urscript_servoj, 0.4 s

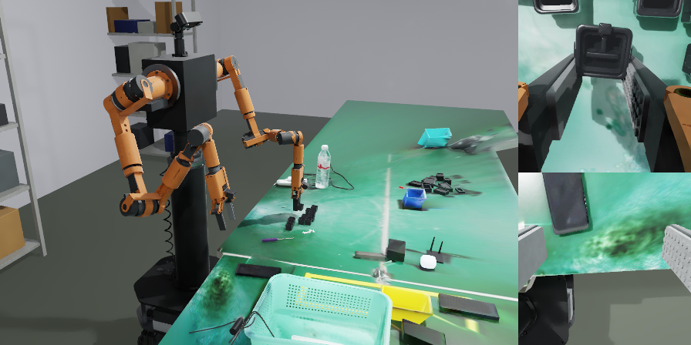R joints 121 -66 -84 -116 30 134 8, 367 -403 214, 22 0 -97, 1 -100 0, 72. L joints -110 -91 139 -88 -15 101 -51, 448 186 44, 0 -1 -100, -1 -100 1, 28. Camera 935 -1682 909, -32 88 -34, 94 34 0
servoj([2.1193, -1.1540, -1.4744, -2.0230, 0.5233, 2.3387, 0.1354]) # right
rq_move(1) # right
servoj([-1.9207, -1.5874, 2.4317, -1.5375, -0.2651, 1.7688, -0.8841]) # left
rq_move(155) # left

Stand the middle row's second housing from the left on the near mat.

servoj([-1.7342, -1.4300, 2.2885, -1.8185, -0.2530, 1.8377, -0.7714]) # left
rq_move(192) # left
